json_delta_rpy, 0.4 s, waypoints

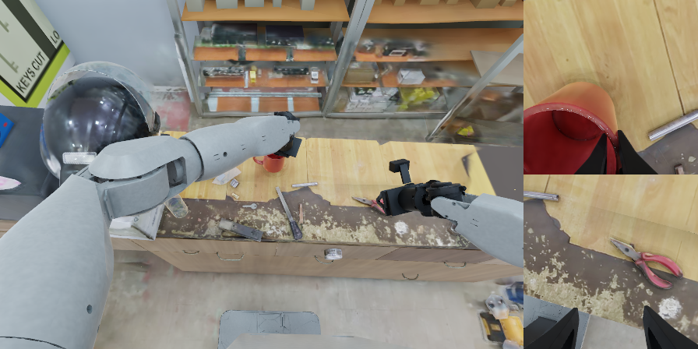R 468 -306 205, 41 11 -90, 26 -97 0, 50. L 675 -20 116, 21 -11 -97, -35 -94 3, 8. Base. Head 0 62. Camera 162 62 892, 48 0 -88, 2 -100 1

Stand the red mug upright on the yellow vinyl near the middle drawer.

{"right": {"position": {"x": -0.1, "y": 0.1, "z": -0.3}}, "left": {"position": {"x": 7.4, "y": -0.4, "z": -20.1}, "rotation": {"roll": 1.1, "pitch": -0.2, "yaw": 0.7}, "grip": 0.00}, "base": {"forward": -0.2, "left": 0.0, "turn_left": 0.0}}
